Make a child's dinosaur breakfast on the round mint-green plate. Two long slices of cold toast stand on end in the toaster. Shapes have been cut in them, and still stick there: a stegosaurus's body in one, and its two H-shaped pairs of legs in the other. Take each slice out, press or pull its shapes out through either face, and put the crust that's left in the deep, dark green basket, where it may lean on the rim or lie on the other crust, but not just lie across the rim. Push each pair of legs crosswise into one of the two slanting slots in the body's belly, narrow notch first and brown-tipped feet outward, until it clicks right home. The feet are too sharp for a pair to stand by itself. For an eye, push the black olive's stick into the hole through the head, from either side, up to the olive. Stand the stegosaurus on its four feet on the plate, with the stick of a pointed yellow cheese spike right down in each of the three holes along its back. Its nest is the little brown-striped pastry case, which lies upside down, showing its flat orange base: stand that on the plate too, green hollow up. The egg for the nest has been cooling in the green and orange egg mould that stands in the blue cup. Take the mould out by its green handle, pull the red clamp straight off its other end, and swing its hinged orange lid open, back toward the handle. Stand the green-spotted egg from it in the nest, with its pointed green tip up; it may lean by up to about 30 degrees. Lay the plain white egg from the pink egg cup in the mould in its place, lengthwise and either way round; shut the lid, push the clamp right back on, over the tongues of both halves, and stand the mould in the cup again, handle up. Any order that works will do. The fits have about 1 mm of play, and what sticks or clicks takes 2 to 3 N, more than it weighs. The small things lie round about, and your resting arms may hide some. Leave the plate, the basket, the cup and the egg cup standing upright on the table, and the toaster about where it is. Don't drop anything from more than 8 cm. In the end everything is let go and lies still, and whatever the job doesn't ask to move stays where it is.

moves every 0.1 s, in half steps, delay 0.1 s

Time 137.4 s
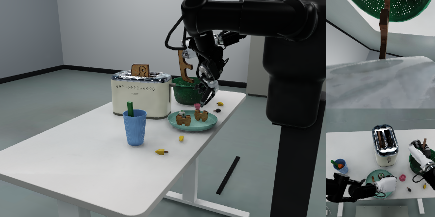C518 R527549610462544581423534446010e606470588 L545592548486599507547500588029e524503470

R491548491
R494542492
R489542492
R492542493
R495532496
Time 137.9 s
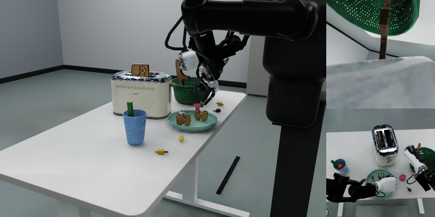C518 R524560608462544581423534446010e598480589 L545592548486599507547500588029e524503470

R496528497
R499528498
R499520498
R497516499
R497514499e501516511
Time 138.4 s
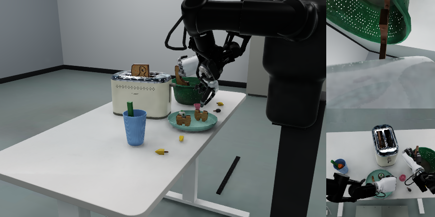C518 R524567607462545581423535446010e595486590 L545592548486599507547500588029e524503470

R500514500e502516512
R502514504
R499510503
R497510499
R497506499500500500540
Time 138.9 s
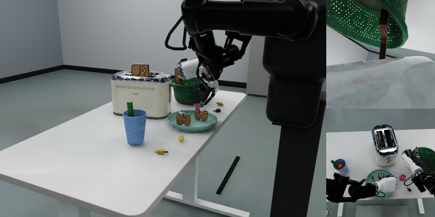C518 R523570607463545581423535446010e594489591 L545592548486599507547500588029e524503470

R500502500500500500540
R500500500500500500528
R500500500500500500508
hold
hold
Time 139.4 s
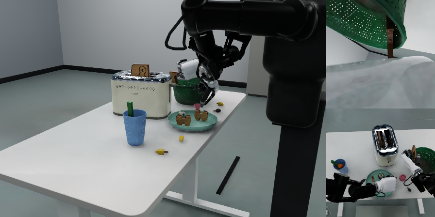C518 R523571607463545581423535446042e594490591 L545592548486599507547500588029e524503470

hold
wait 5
R511484487
R522466473
R514456467498496501500
R505456470496494500500
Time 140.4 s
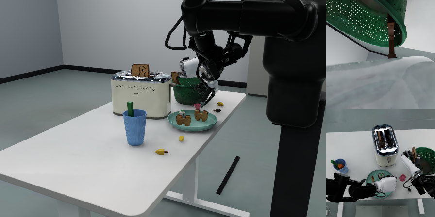C518 R526567603462545581424535446042e596486591 L545592548486599507547500588029e524503470

R478444471490488498500
R454432468486480496500
R433422463480478497496
R426424458474478498500
R423438444467478502494
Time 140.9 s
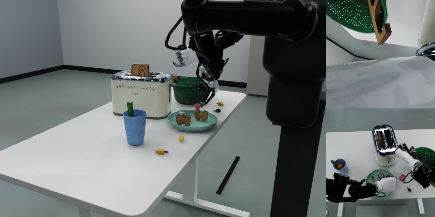C518 R517554593454558567435529430042e601474587 L545592548486599507547500588029e524503470

R425456436462480500495e488496482
R436482430463482499493e470510477
R442496429472482503495
R455514433482484505494
R462520441493488508500
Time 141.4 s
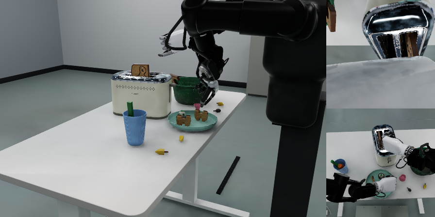C518 R500547576443572539448505415034e598475584 L545592548486599507547500588029e524503470

R466522444506490511500e457528466
R467524450514492513500e457526457
R473520462518494513500
R479518473517498511500
R490510485509500504500
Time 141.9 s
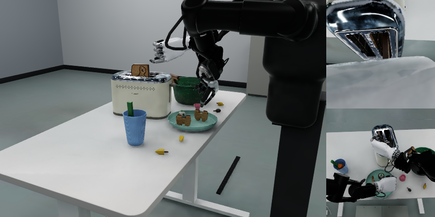C518 R491551565433563540453506412031e589481578 L545592548486599507547500588029e524503470

R499506494
hold
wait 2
R489510506
R481518510
R484524508
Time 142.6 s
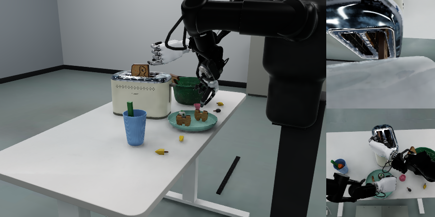C518 R489552564432561542453508412031e587484576 L545592548486599507547500588029e524503470

R488520507
R489518506
R491516505
R492516502
R496510500
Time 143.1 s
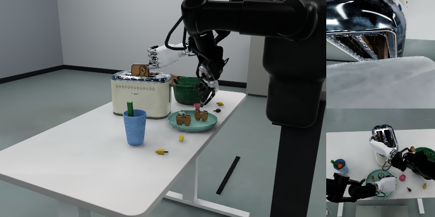C518 R486556566433561542453508412031e585489576 L545592548486599507547500588029e524503470

R496510502
R493512504
R493514504
R498510501500500500471
R500506500500500500471
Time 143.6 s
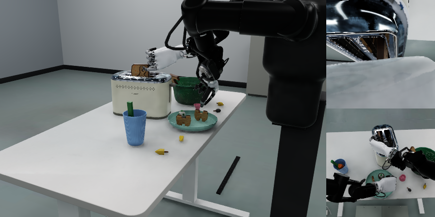C518 R484558567433561542453508412020e584491576 L545592548486599507547500588029e524503470

R502502499500500500494
R501504497500500500494
R502504499500500500494
R502502499
R502502499
R500502500
hold
R504478498501500502494
R507452496503498505494
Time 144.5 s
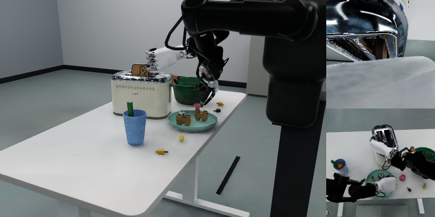C518 R484558567432561542452507412010e584492576 L545592548486599507547500588029e524503470

R508414498504500512494
R509392500504500516494
R510384497505500518494
R512386496505500518494
R512400496503498514494
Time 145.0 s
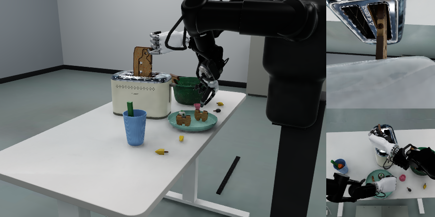C518 R487541566428554543453507412010e590479576 L545592548486599507547500588029e524503470

R510414497501500511494
R517438498493500499494
R525450496485498490494
R541456496473496478494 L512474501497510499500
R553456492463496472494 L522450502496518500500
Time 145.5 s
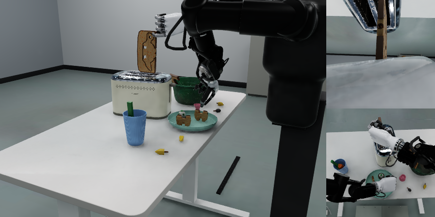C518 R492524564427555540454504411010e599468576 L545592548486599507547500588029e524503470

R563460491458498468494 L536412508493530504500
R570468488458500463494 L549390508488542507500
R574488481457502462494 L555380505490542507500
R575504476459502461494 L555382500492536506500
R578532472460504458494 L553392492496524500500e519442476
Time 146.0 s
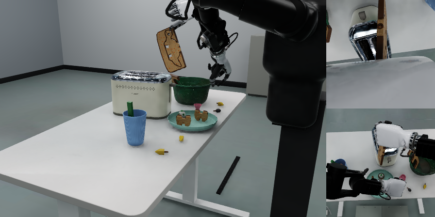C518 R510520560452587513453486413010e613462584 L556572548486599502569508572029e527485470

R573550471461506460494e520522542 L547402491498514496500e513458468
R567580469461506460494e501536545 L533422478498500492505
R560598468461506460494 L525430478502492492505
R548598475468504465494 L506450472501486497505
R533588478473504471494 L491464471498484505500
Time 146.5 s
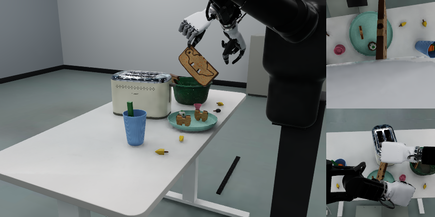C518 R530539551491597477441476423010e616468593 L568547544492600501575505566031e531473462

R521566484481502481494 L471486470496484518500
R515548490486500487494 L455502470492486527500
R504520495493502495494e495524516 L444524471487488536500
R499506498e502514512 L439538474487492543500
R496494500 L457540480488496533500
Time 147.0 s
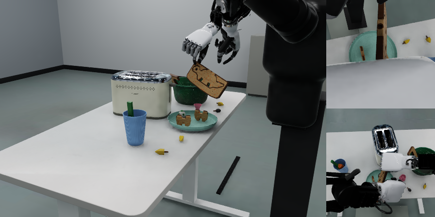C518 R535552547504594465437475426010e611475596 L557548536471595492562525574032e535467458

R496496502 L476532485492498523500
R496496502 L489518492495500512500
R496496502 L500508496
R496496502 Le494506501
R496498502
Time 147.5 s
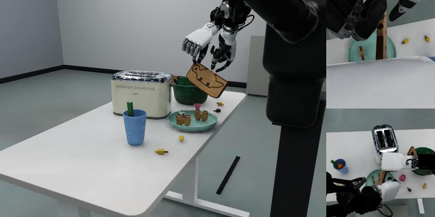C518 R535552547503594465437475427010e611476597 L552554534458590487556537574032e536466462

hold
hold
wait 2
L492508502497500499500
L484516504
L482516505
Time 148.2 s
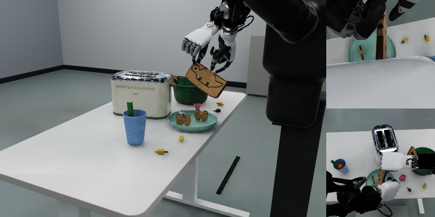C518 R534552547503594465437475427010e611476597 L551555534458590486557538573032e536467463

L488514504497500499500
L490512503
L490510503
L490508503
L495506503
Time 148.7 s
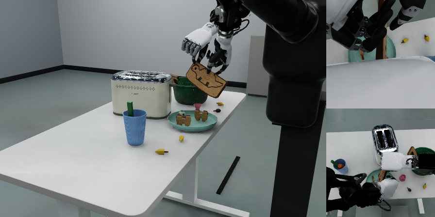C518 R534552547503594465437475427010e611476597 L548558534458590484557539573032e534469464

L495506503
L493508504
L490508503
L495504503500500500465
L496502502500500500465
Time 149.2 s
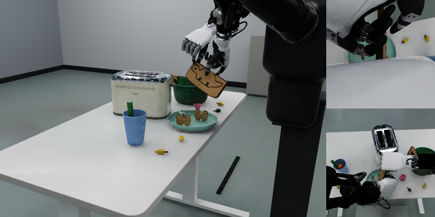C518 R534552547503594465437475427010e611476597 L547559535459590484557539572032e534470464

L498500501500500500490
L498500501500498500493
L498500501500498500493
L498500501500500500493
hold
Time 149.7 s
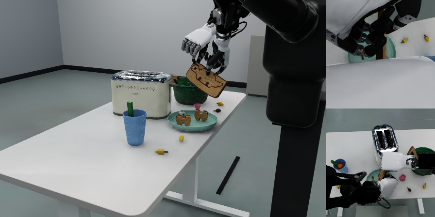C518 R534552547503594465437474427010e611476597 L547560535459590484557539573010e534470464

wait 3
L497498499
L495498496
L492496493
L493494490
L492494489
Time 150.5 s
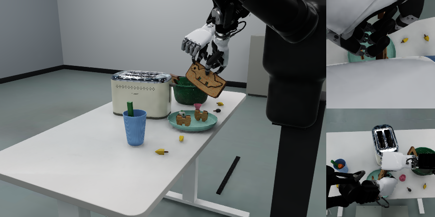C518 R534552548503594465437474427010e611476597 L546559534459590484557539572010e534470463

L492494489
L494496492
L496496493
L498496492
L498494492
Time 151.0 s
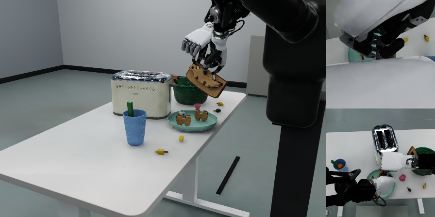C518 R534552547503594465437475427010e611476597 L544558532459590484556539573010e533469460

L498496492
L498496492
L500498496
hold
hold
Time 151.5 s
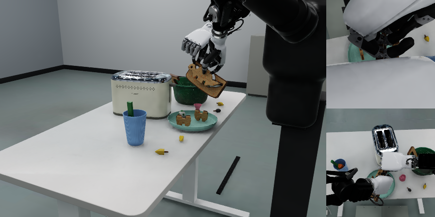C518 R534552547503594465437475427010e611476597 L543557531459590484556539573010e534469457

hold
R508514519 L496484480
R514528535 L488468461
R511534530495504496494 L484448452502490499493
R502532512492506493494 L489434449504484498493
R483532473482510487494e475542509 L494434455505486497493
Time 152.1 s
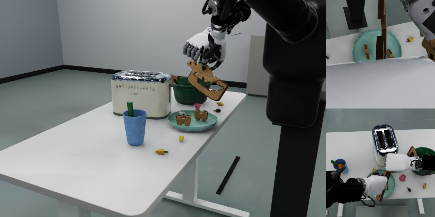C518 R536557552504593464436474428010e611479599 L541551523460590482555539574010e536466448

R471534441475516482494e457550500 L496440462505488497493
R469532428469518480494 L497450470505492497493
R474532430468516478494 L499458478506496499493
R477530431465518473494 L501470484
R479530430462522470494 L502478490504498498493
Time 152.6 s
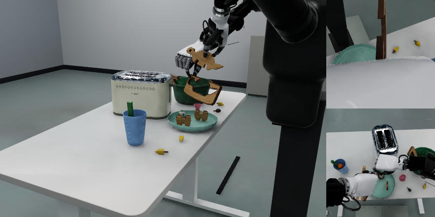C518 R529564538511580441421471446010e602491598 L541539514464592482550535579010e541464433

R483522434460522471494 L502490495
R488514439457520471494 L501496497
R489504449458518472494
R490500456461516473494
R490492460458518472494
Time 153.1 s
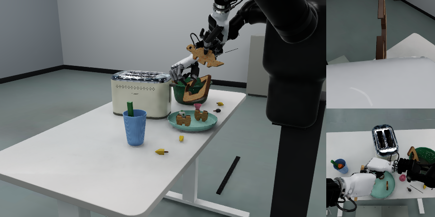C518 R525567522514549414407478472010e595504596 L541537513465592483550534580010e541464431

R493484461454518472494
R494476472454516472494
R494470480456514473494
R493464486455514474494 L500498500
R493462490453514475494 L502496499
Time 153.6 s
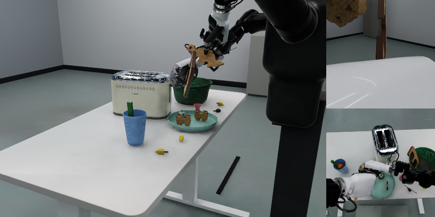C518 R523560515508508401400496492010e595514597 L541537513465592483550534580010e542464430

R491454500453514475494 L502488495502498499493e512492489
R493448508451514476494 L499480489e517494480
R493444513451512476494 L500474491504498500493
R493446517452512478494 L499476494506498499493
R492438527450514479494 L499480494506498499493
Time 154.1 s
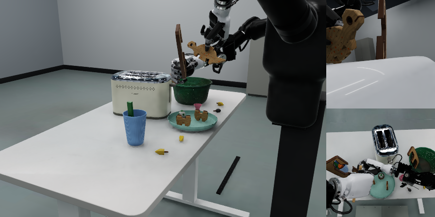C518 R520547516493465407402517501010e600522599 L541533511466593484549532581010e544464427

R491434534447512476494 L499482494
R489436540449512480494 L498488496503500501493
R491440543449512482494e529530512 L498494501
R491436552448512482494e531530511
R488434558445512482494
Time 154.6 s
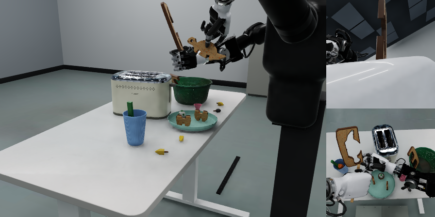C518 R517530525473430434407536499010e606527602 L541530510466593486549530582010e545465424

R489438565444512484494
R492442566448512487494
R491446573448514487494
R492444574447514490494
R493452581445514491494
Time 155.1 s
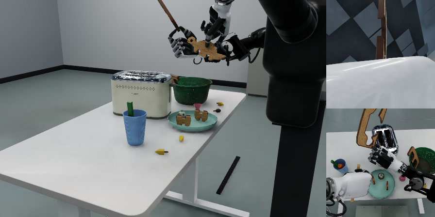C518 R514514543457412479412546488010e612532604 L541530510466593486549530582010e545465424

R493458585446514492494
R495464584447514494494
R497466581448512496494
R500474586446512497494
R501480592443514499494
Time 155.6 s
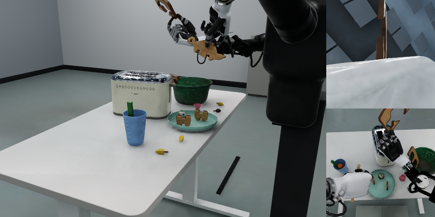C518 R512504565451417527413543476010e616537603 L541530510466593486549530582010e545465424

R505490586445514500494e512544480
R509496577451512501494e510546476
R511506580446512501494
R515508583446514504494
R520516576446514506494
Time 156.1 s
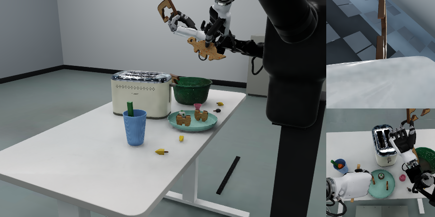C518 R514503585456438565410531469010e618545600 L541530510466593486549530582010e545465424

R522526567449512507494e508546464
R527532563450512508494e509550457 Le508494498
R528538562447512508494 Le508494498
R534544556447510510494 L501492502504500500493
R543548552446510513494 L500492500
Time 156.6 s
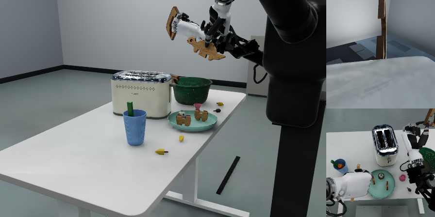C518 R521511605469476592405508470010e621555591 L541530510466593486549530582010e546464424

R547554545448510512494e521540455 L498494508510500502493
R547552538452510512494e522536457 L494496519514500506493
R554564530448510514494 L491520534514500509493
R564570527445508516494 L489540547511502508493
R570572522447508515494 L490566541498504505493
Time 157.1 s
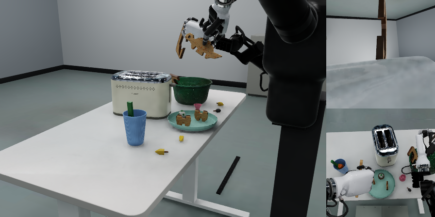C518 R534525615478518596403484480010e627564581 L539530517460592497547523585010e544465425

R572568516450510513494 L488578538491502505493
R571568510452508512494e556512486 L490580528482504500493
R570564508456506512494e564504498 L492580515475506495493
R552542509472506508494 L496562509479510495493
R538530507481504503494 L498546505486512494493e479516538
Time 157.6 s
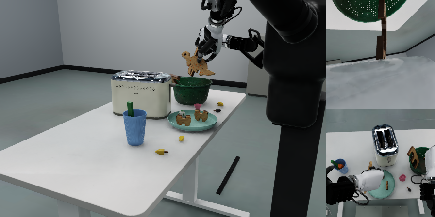C518 R551542618479554582405468497010e640568576 L537547524459590490550532580010e537464443

R519516501490502503494e521494514 L498526501491506496493e487514518
R510506502e513490525 L497514499
L497506499
L495502498
L495500498
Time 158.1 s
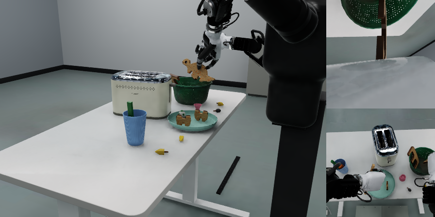C518 R555545618480559578406466501010e644567577 L537552525460591487555535576010e535467447

L495500498
L496502497
hold
hold
hold
hold
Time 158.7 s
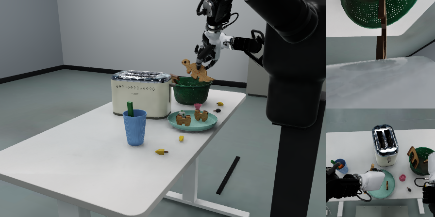C518 R555545618479559578406466501010e644567577 L536552525460591486554536576010e535467447

R505524502
R508548502
R514574501498498496494
R517578502501496497494
R514552504
R511546503e525494496
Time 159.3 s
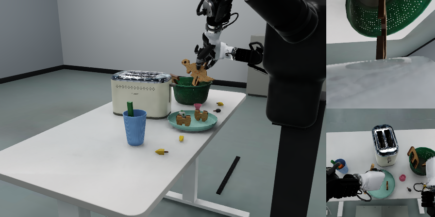C518 R557557619477557579406465498010e654568571 L536552525460591486554535576010e535466447

R510544502e525494496
R511544503
R507536501
R504532500
R504532498
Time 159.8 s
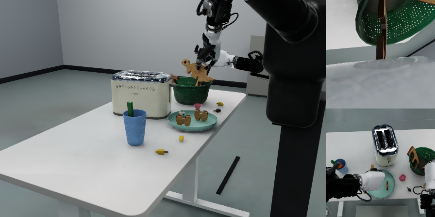C518 R558565619478557579406465498010e658567570 L536552525460591486554535576010e535466447

R502522499
R502520499e508496507
R502518499e509494509
R503516501
R503514501
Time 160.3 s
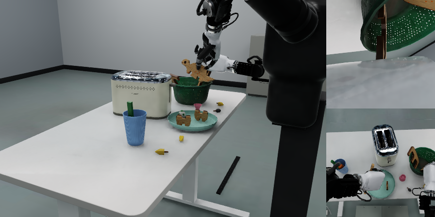C518 R559570619478558579406466498010e660567570 L536552525460591486554535576010e535466447

R503516501
R502516499
R502510499500498500540
R502506499500498500540
R501504502499500498527
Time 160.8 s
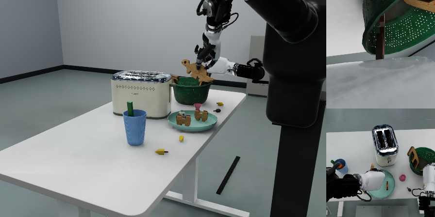C518 R559572619477557579406465498027e660567569 L536552525460591486554535576010e535466447

R501504502499500498508
hold
hold
hold
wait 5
R501484484
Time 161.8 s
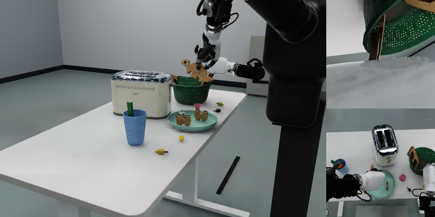C518 R559573619477558579406466498042e660567569 L536552525460591486554535576010e535466447

R503466467
R501460459500494500500
R500468462498490501500
R501480463500476496500
R500490462500462491500
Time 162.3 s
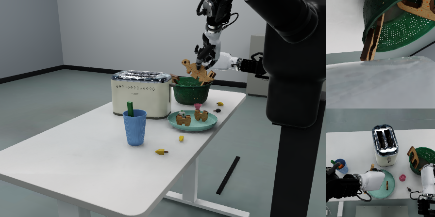C518 R559566611473559576406467492042e663565571 L536552525460591486554535576010e535466447

R495494453501450486500
R487494441502444483500
R472500431502444483495
R462506428500448482495
R449516421494452485493
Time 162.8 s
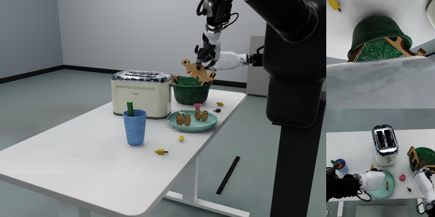C518 R556566597451564559414477454042e672555582 L536552525460591486554535576010e535466447

R440528416490454485494
R442546411491460482493e431534503
R444556407492466481494e423544487
R456566399492468477495
R464570399495470473500
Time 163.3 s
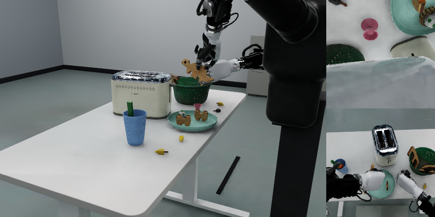C518 R542579572447579531437487424032e656559587 L536552525460591486554535576010e535466447

R475560409500474475500
R479550418501478477500
R483534439502484483500
R487520455502490487500
R492508477502496495500
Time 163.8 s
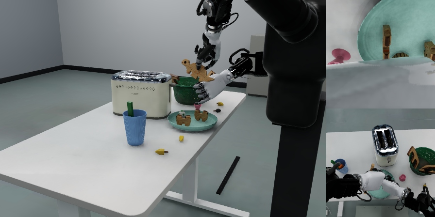C518 R538593553459588522451498413030e641563586 L536552525460591486554535576010e535466447

R495498491
hold
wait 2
R500514500500506500500
R501528502500510500500
R504530500497508499500
